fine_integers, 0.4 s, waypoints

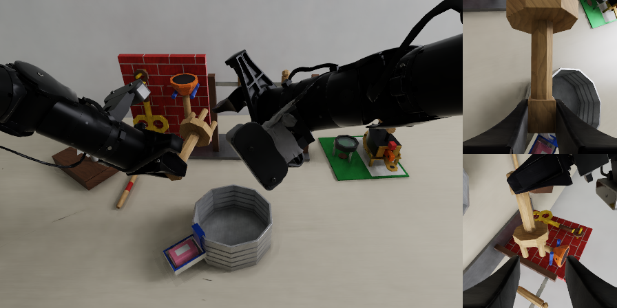R 383 -16 213, 58 66 -48, 17 49 86, 41. L 377 77 131, 32 -58 -75, -39 -80 45, 22. Camera 5 -20 452, 78 1 -62, 0 -100 -2
38274,-1604,21303,6159,22926,12553,4106,37666,7678,13065,24778,-3885,5826,2190

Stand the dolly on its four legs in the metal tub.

37411,898,19143,3548,23512,11287,3968,35823,6519,15386,23903,-1315,4884,0
